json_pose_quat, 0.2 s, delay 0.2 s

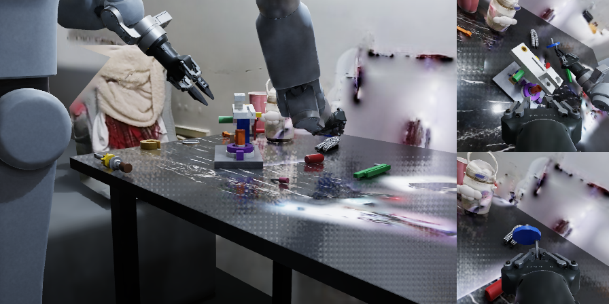R 748 -195 72, 87 31 -38, 46 -80 39, 8. L 468 -3 162, 50 -47 -72, -1 -84 54, 31. Camera -278 -1018 304, 61 76 -22, 78 -62 0
{"right": {"position": [0.748, -0.195, 0.072], "rotation": [0.027, 0.769, 0.317, 0.555], "gripper": 0.008}, "left": {"position": [0.468, -0.003, 0.162], "rotation": [0.275, 0.925, 0.067, 0.252], "gripper": 0.031}}

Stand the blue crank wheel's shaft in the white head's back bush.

{"right": {"position": [0.754, -0.153, 0.096], "rotation": [0.081, 0.699, 0.441, 0.557], "gripper": 0.000}}
